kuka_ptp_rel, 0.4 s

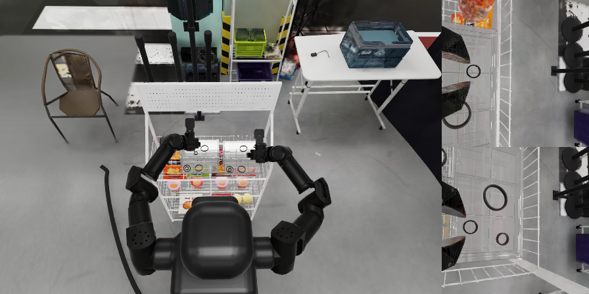R joints -53 -43 52 -86 -113 54 -60, 584 -228 133, 48 1 -88, 1 -100 0, 26. L joints -63 18 -54 -59 103 54 59, 655 121 132, 48 1 -88, 2 -100 0, 26. Camera -150 -6 1402, 53 -2 -85, -2 -100 2

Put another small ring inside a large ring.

R: PTP_REL {A1 -0.50, A2 1.32, A3 0.88, A4 2.79, A5 2.78, A6 0.06, A7 2.94}
R: GRIP(34.3)
L: PTP_REL {A1 -0.58, A2 -1.09, A3 -1.41, A4 3.11, A5 -2.67, A6 -0.77, A7 -4.02}
L: GRIP(33.6)
